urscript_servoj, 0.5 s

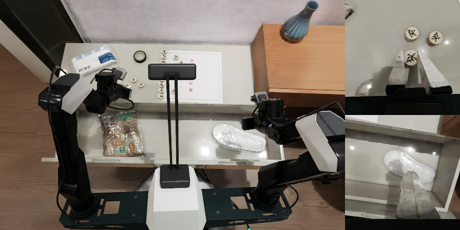R joints 6 61 -10 -23 -4 -3, 236 -318 371, 48 4 -88, 9 -100 0, 0. L joints -16 103 -42 -48 -2 15, 432 201 317, 64 -29 -71, -43 -90 -2, 24. Camera -27 -2 1230, 32 0 -95, -4 -100 -1
servoj([0.0969, 1.0714, -0.1819, -0.4011, -0.0614, -0.0440]) # right
rq_move(255) # right
servoj([-0.2744, 1.7946, -0.7347, -0.8309, -0.0386, 0.2574]) # left
rq_move(195) # left

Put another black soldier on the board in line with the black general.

servoj([-0.4782, 1.8281, -0.9384, -0.6717, 0.1421, 0.2117]) # left
rq_move(215) # left
